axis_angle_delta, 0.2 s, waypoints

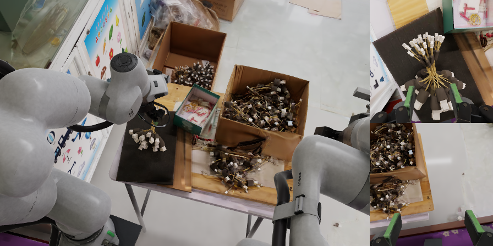R 347 -331 379, 47 2 -88, -1 -100 -3, 91. L 386 226 153, 18 -2 -98, -14 -99 0, 54. Camera -183 -111 1136, 51 19 -84, 34 -94 0

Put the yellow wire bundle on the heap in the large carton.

left position: 0.5 0.0 -3.4; rotation: -0.13 0.98 0.13 0.2; gripper: 5.4
